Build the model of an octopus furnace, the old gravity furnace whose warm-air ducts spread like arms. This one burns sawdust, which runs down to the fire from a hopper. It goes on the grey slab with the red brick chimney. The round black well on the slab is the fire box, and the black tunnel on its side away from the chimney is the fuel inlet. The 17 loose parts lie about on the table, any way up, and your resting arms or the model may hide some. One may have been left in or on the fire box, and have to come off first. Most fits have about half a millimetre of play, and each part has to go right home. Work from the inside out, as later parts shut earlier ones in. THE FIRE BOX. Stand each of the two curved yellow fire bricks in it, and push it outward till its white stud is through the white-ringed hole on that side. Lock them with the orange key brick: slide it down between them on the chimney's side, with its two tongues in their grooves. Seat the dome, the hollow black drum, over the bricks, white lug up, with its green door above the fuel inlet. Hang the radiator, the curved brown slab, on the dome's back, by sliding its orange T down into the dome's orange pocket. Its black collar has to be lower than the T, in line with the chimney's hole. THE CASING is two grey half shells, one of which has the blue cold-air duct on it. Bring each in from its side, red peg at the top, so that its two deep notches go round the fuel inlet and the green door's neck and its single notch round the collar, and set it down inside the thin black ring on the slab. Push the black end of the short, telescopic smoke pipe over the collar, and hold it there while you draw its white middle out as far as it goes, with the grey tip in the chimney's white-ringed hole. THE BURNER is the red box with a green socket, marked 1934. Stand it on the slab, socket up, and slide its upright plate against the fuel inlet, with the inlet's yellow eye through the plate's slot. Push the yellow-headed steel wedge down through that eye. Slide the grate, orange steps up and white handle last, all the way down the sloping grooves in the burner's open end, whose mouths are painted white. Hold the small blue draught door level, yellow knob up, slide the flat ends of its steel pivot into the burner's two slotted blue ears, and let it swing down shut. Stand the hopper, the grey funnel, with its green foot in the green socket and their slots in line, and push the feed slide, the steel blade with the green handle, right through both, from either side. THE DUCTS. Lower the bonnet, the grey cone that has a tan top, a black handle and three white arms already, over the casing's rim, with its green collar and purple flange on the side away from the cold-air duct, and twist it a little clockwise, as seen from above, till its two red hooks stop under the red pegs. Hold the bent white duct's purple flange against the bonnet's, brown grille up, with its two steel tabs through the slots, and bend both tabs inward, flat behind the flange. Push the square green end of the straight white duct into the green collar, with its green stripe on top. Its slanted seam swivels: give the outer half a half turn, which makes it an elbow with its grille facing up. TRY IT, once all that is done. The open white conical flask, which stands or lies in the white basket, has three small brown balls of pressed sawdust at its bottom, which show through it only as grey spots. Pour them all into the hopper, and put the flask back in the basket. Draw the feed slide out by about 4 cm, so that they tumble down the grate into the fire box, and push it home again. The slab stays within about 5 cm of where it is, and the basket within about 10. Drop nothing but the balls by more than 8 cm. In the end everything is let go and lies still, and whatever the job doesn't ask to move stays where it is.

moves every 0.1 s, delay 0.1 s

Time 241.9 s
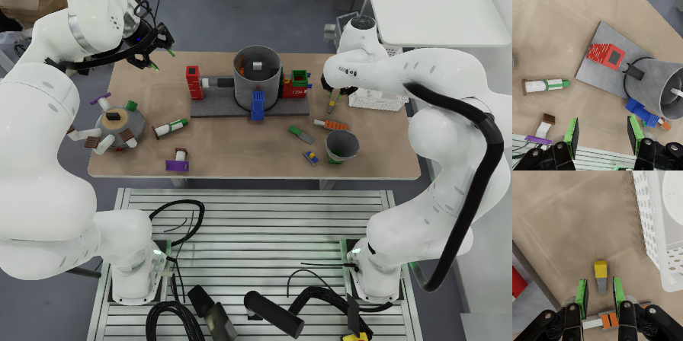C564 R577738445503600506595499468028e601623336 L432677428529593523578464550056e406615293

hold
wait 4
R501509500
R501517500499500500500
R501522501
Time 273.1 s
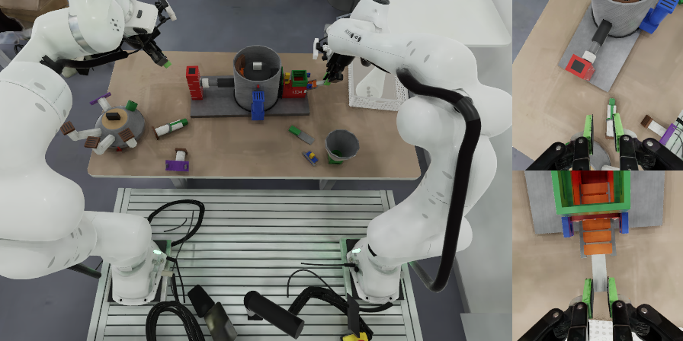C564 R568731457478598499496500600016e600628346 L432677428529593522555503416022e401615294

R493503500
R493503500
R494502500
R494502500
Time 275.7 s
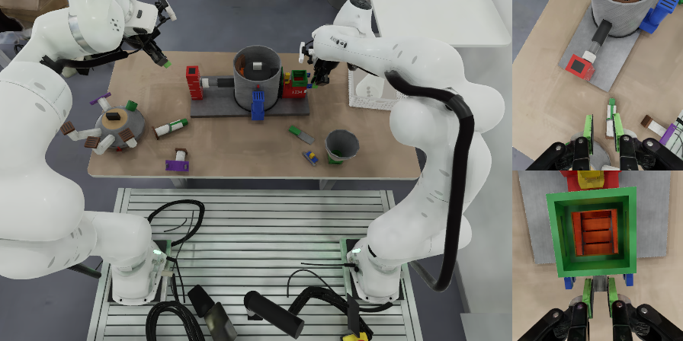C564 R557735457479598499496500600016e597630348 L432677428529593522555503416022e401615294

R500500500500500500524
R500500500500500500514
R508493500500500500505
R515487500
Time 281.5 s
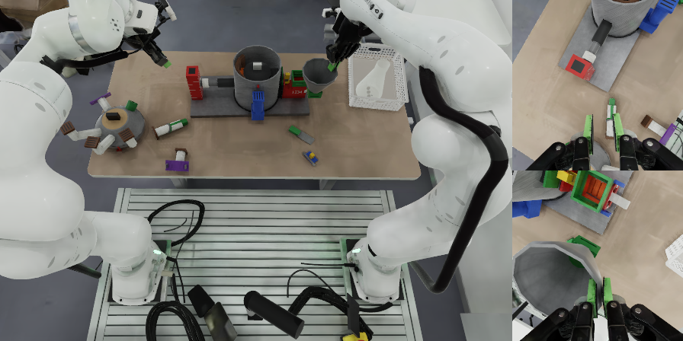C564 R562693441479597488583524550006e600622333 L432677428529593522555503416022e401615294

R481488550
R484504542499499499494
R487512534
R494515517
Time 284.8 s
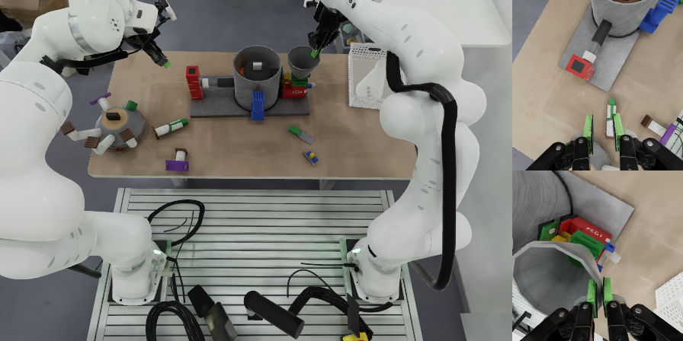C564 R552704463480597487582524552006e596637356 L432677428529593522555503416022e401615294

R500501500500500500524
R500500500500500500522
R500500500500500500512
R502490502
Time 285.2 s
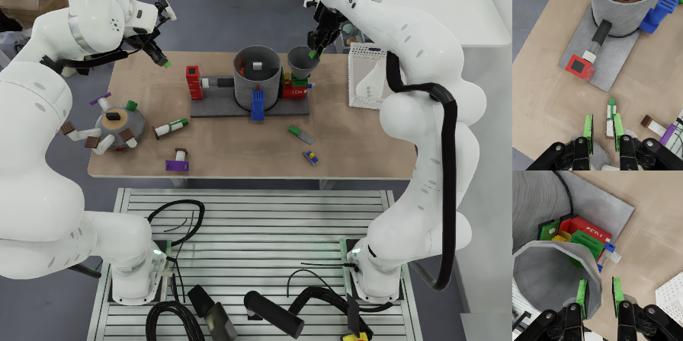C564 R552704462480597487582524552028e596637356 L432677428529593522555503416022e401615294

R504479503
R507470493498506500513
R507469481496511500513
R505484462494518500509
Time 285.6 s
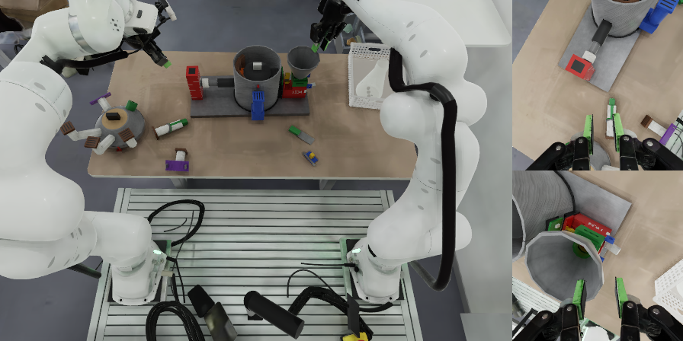C564 R555695461479597486585525547037e596635354 L432677428529593522555503416022e401615294

R502499450492524500500
R501519447491525500500
R501524453491525500500
R500530457491525499500
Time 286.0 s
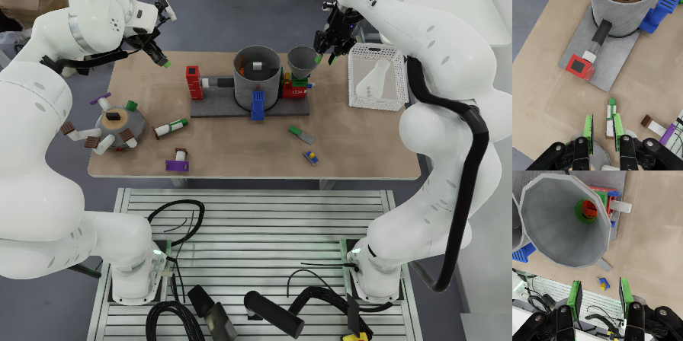C564 R556696440474594480596528507043e599624337 L432677428529593522555503416022e401615294

R500532457491524499500
R500534456490524498500
R501534456490524498500
R501534457490524498500
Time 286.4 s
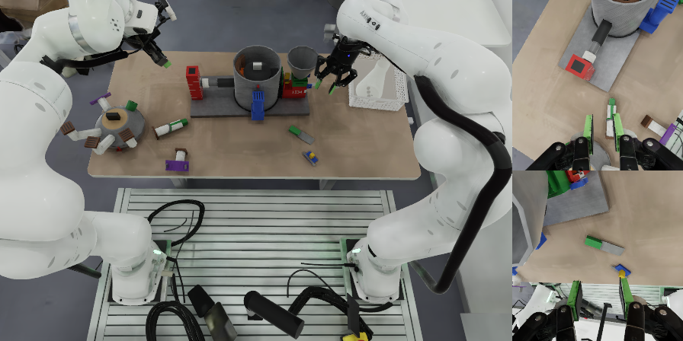C564 R557708424469592477593524474043e601619326 L432677428529593522555503416022e401615294

R500533456490524498500
R501532455489524497500
R501531454488524497500
R499530453488523497500
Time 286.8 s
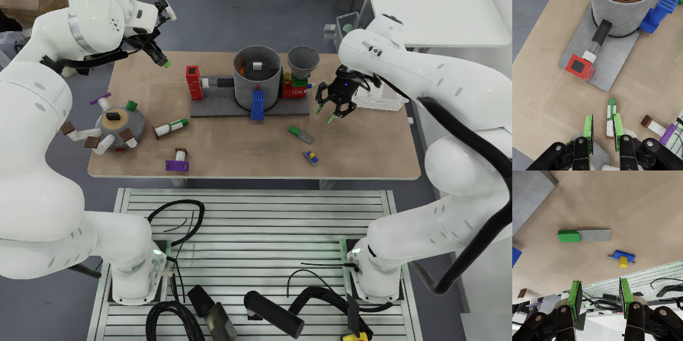C564 R558721405464589473578513439043e602616315 L432677428529593522555503416022e401615294

R499530452488523497500
R495529465493515497500
R491527479498507498500
R492515494
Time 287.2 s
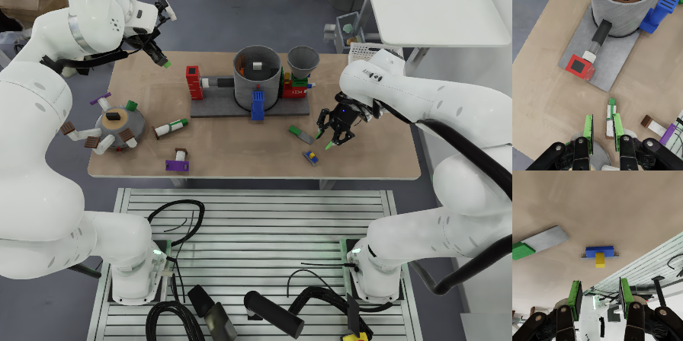C564 R557733389460587470560500420043e603615307 L432677428529593522555503416022e401615294

R498506498
R502499501
hold
hold
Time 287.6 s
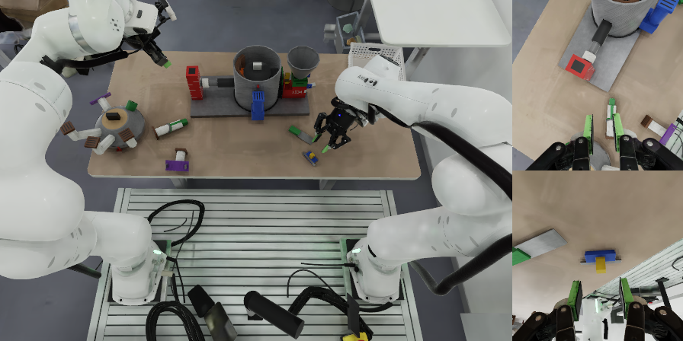C564 R556736388460587471559500419043e603615308 L432677428529593522555503416022e401615294

hold
R497508496
R494515494500499500500
R491520494
R491519496
R493514497
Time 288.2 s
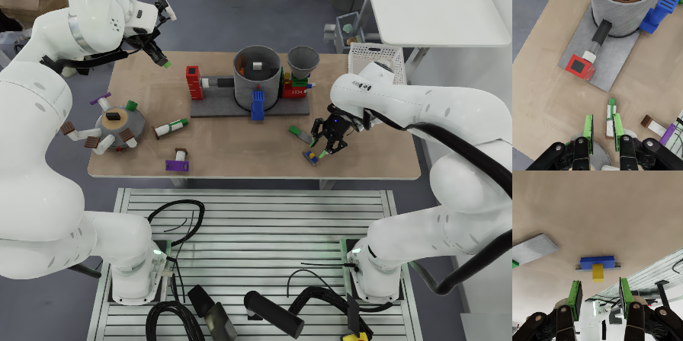C564 R554741385460587470560499420043e602615309 L432677428529593522555503416022e401615294

R494512497
R496507499
R497505500
R499502501500500500460
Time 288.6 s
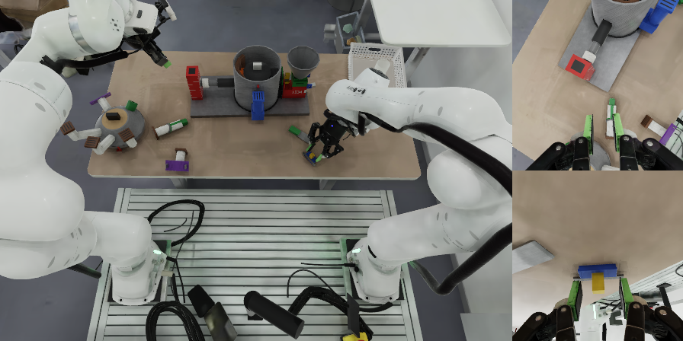C564 R552745384460587470560500420043e601616311 L432677428529593522555503416022e401615294

R499502501500500500460
R499502501500500500462
R499501501500500500472
R499501501500500500481
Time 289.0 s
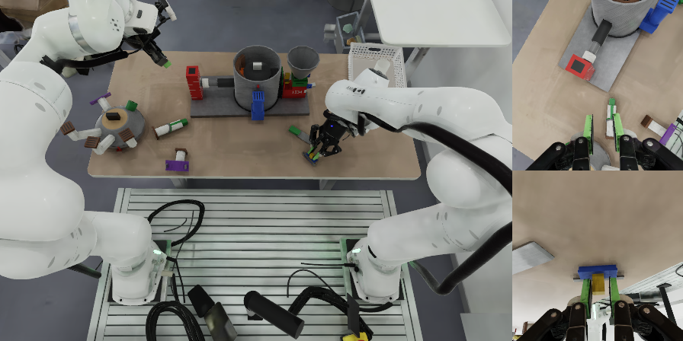C564 R552746384460587470560499420017e601616311 L432677428529593522555503416022e401615294

R499501501500500500486
R499501501500500500486
R500501500500500500486
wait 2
R500494500
R500488500
R501477505500502500490
R503470509500503500490
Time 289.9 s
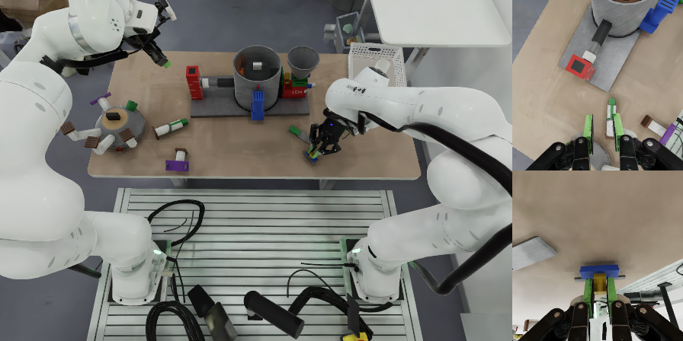C564 R551743385460587470559500419014e601616310 L432677428529593522555503416022e401615294

R507464519500506499490
R508461524500508499490
R509457536500510499490
R511456542499511499490
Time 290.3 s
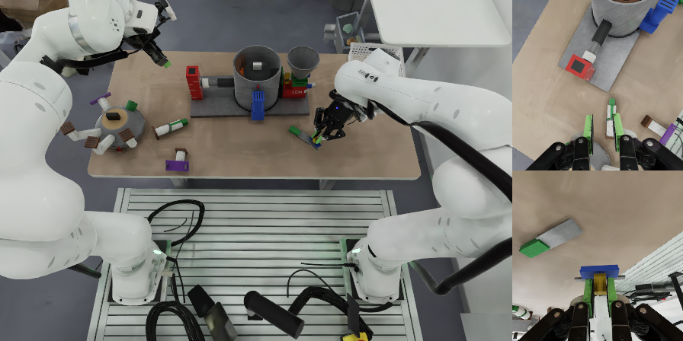C564 R553729394457587476550501414014e603615307 L432677428529593522555503416022e401615294

R513467554499512499490
R514478559499513499490
R514492562500512500490
R514496563500512500490
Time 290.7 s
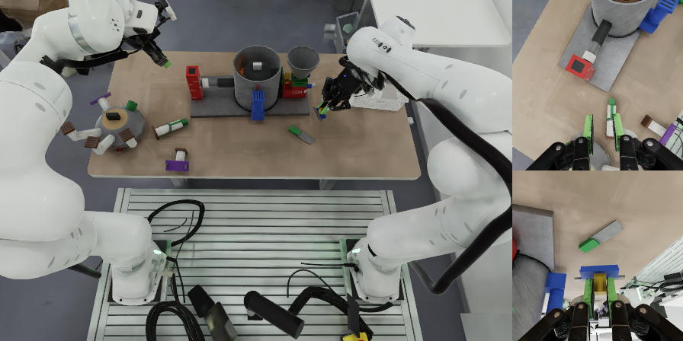C564 R557717417454587484533500406014e603617316 L432677428529593522555503416022e401615294

R514501560499512500490
R512505558499511500490
R510509551500509501490
R509512546500509501490
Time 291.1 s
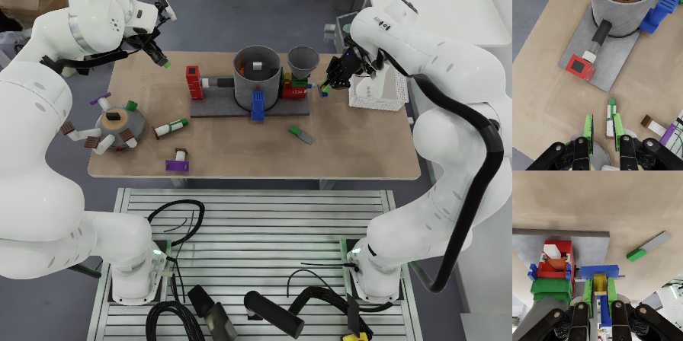C564 R562720442452587492517500401014e603622334 L432677428529593522555503416022e401615294

R503513537500508501490
R495511532500506501490
R487504517500503500490
R485499506
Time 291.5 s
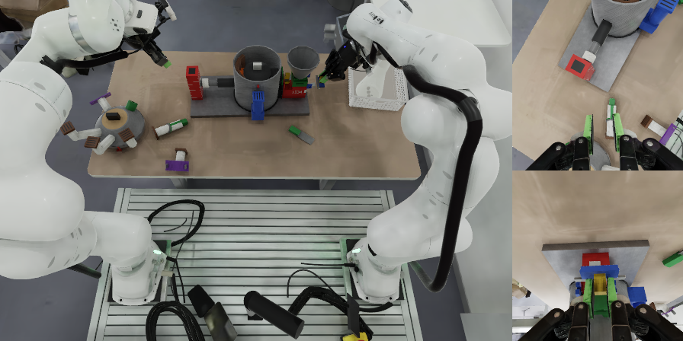C564 R561726456450586496507500400014e602627345 L432677428529593522555503416022e401615294

R492495499
R500496499
R504498499
R502497499
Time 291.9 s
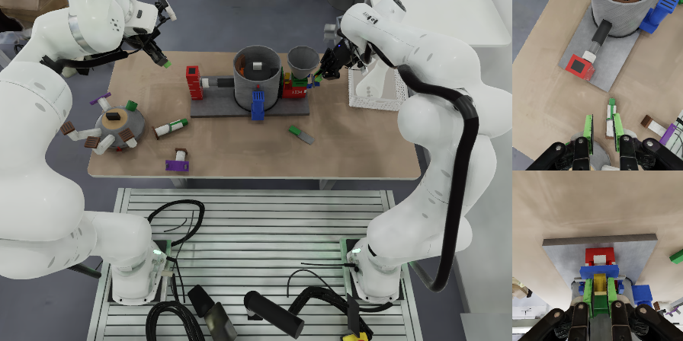C564 R558726457450587497506500400014e601628346 L432677428529593522555503416022e401615294

R501497499
R502497499
R502499499
hold
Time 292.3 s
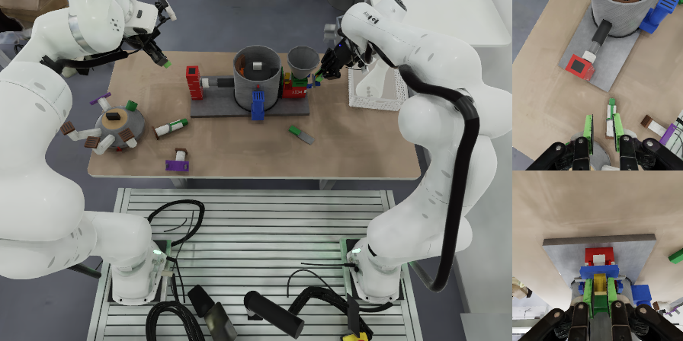C564 R558725457450587497507500400014e601628346 L432677428529593522555503416022e401615294

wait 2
R498499500
R495499500499501500490
R493500500
R492500500
R493501501
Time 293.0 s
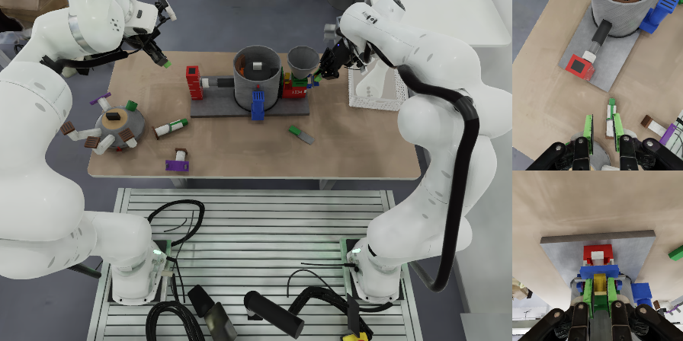C564 R556725456450587496506499400014e601628346 L432677428529593522555503416022e401615294

R493501502
R491500502
R491500502
R494500502
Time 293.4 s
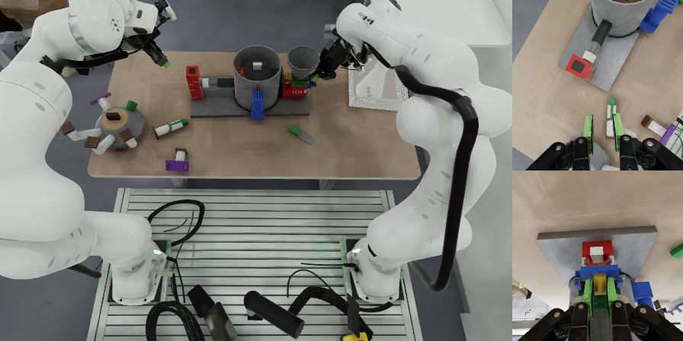C564 R554725456451587496506499400014e600628346 L432677428529593522555503416022e401615294

R497500502
R497500502
R497500502
R500500500
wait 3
R501501500500500508490
R502502500500500516490
R502503500499500521490
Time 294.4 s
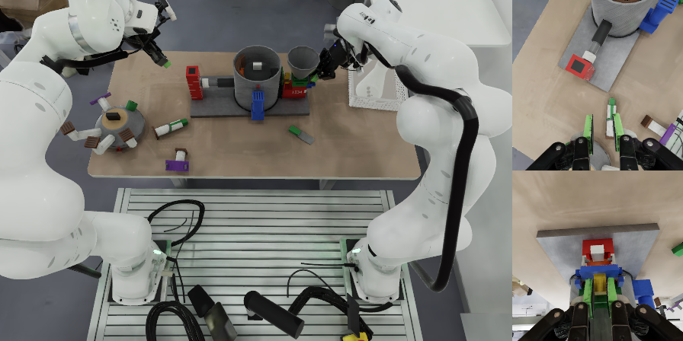C564 R554725456445583496505499400014e601629347 L432677428529593522555503416022e401615294

R502503500500499520490
R500501500500499511490
R500500500500500503490
hold
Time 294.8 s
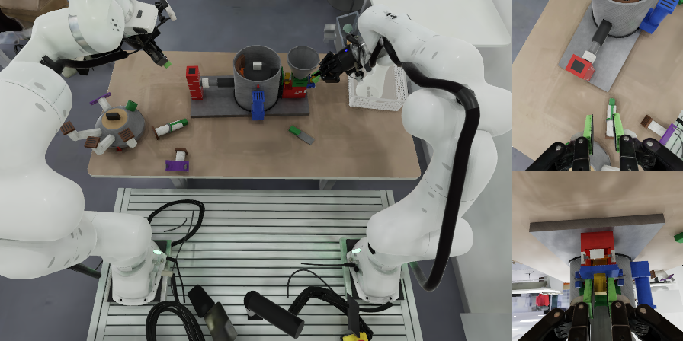C564 R554726456428569495506499400014e605631350 L432677428529593522555503416022e401615294

hold
hold
hold
R500500500500500501524
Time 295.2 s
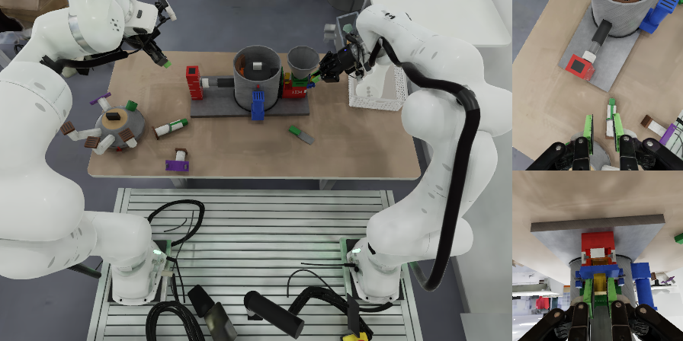C564 R554726456429570496505499400014e605631350 L432677428529593522555503416022e401615294

R500500500500500501524
R500500500500499500523
R502500500500500499514
R505493500 L519500497500505502528
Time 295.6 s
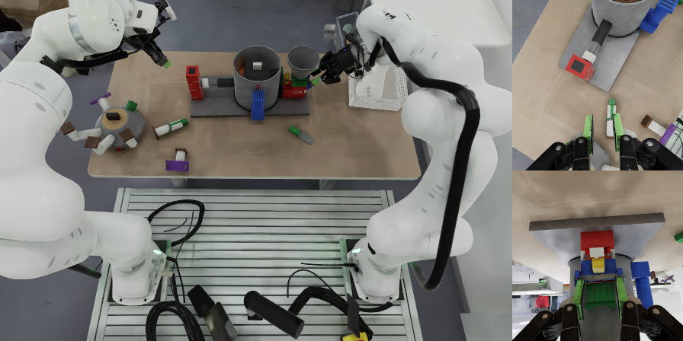C564 R554726456428570495506499400035e605630350 L432677428529593522555503416022e401615294

R508487500 L538500494500510504528
R513475495504497498500 L558502492500514505526
R516470490508495496500 L561504493500516506517
R515466482513491492500 L563510492500517506508
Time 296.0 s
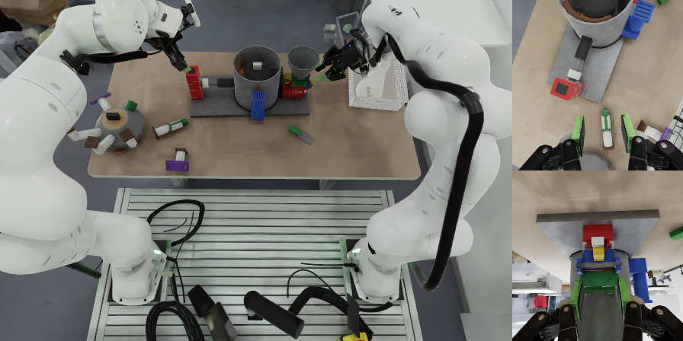C564 R558719456430571497508503400038e605628346 L450678425527594518540506408047e403615297

R514467476517488489500 L563513492500517506500
R513469475519487487500 L561519493499517505500
R513470474519487487500 L560521494499517504500
R514470474517486487500 L561522494499517504500
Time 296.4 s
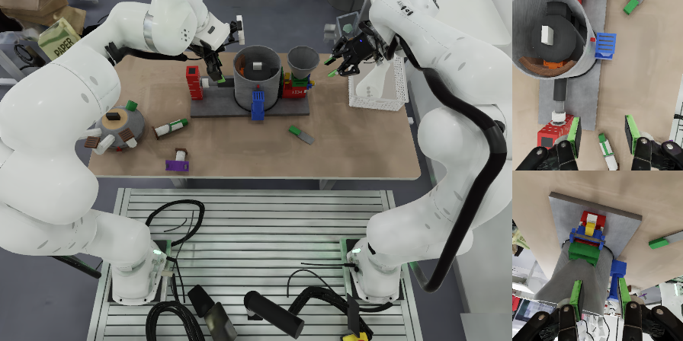C564 R564705447441581505528526407038e605620329 L476684422524597510514507401051e407616308

R513469474517485486500 L561522494500517504500
R513469474516484485500 L559526494500518504500
R513470474515484485500 L557531495499518503500
R514470475514484485500 L551538496499518503500
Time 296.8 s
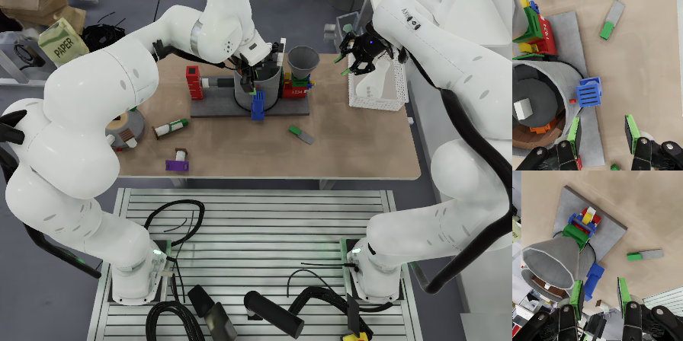C564 R569691437456588514554539426038e604615309 L502695419521598503487506401051e415619322

R514469475513484484500 L548542497499518503500
R511476479510487487500 L543548496499518502500
R508482484506490490500 L541551497498517502500
R505495494503495495500 L537553498498517501500
